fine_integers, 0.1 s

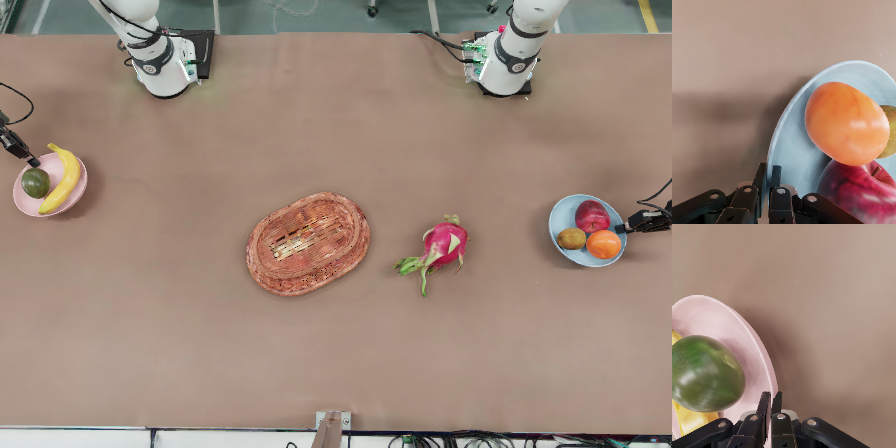R 320 -844 59, 41 36 -84, -62 -57 -54, 2. L 517 756 53, 2 -53 -85, 1 -85 53, 4. Camera 868 28 1050, -34 -2 -94, -1 100 -2
32038,-84383,5927,-23824,10513,-3270,224,51677,75565,5252,25872,140,232,363

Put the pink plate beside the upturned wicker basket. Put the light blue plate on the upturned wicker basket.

35962,-78261,7273,-24003,10121,-2872,18,51421,73273,10475,25760,187,79,0
